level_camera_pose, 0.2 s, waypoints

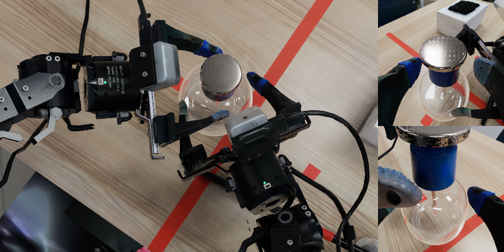R 35 732 167, -39 25 89, 92 1 40, 83. L 36 686 165, 96 26 9, 10 0 -100, 66. Camera 818, 0 99 17, 100 0 0
R509683292461525589592501540083 L509671291596526509510500400066

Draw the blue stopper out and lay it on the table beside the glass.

R509684291461526588591501540042 L509671292596526509510500400050
